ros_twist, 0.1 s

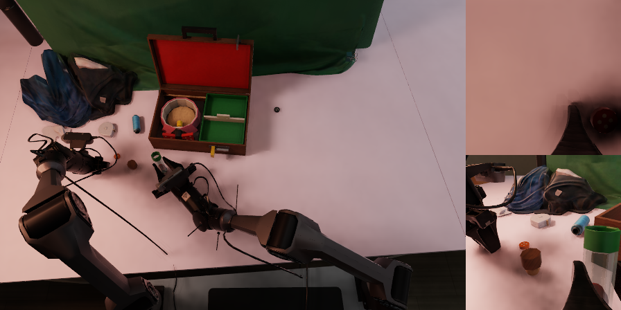R 374 266 54, 79 61 -7, 61 -79 -8, 27. L 401 484 13, 28 -3 -96, -11 -99 0, 38. Camera -2 56 903, 42 -1 -91, -7 -100 -2

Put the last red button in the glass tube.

right_twist: {linear: {x: 0.000, y: 0.000, z: 0.000}, angular: {x: 0.00, y: 0.00, z: 0.00}}
right_gripper: {position: 0.017}
left_twist: {linear: {x: 0.000, y: 0.000, z: 0.000}, angular: {x: 0.00, y: 0.00, z: 0.00}}
left_gripper: {position: 0.031}
